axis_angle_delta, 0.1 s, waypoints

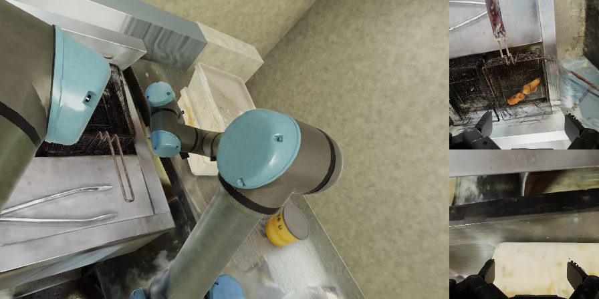R 532 -296 97, 10 -68 -73, 99 14 0, 88. L 380 311 418, 47 1 -88, -3 100 0, 88. Camera -49 207 776, 53 -61 -58, -23 -77 60

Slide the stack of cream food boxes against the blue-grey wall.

right rotation: -0.63 -0.65 -0.42 0.3
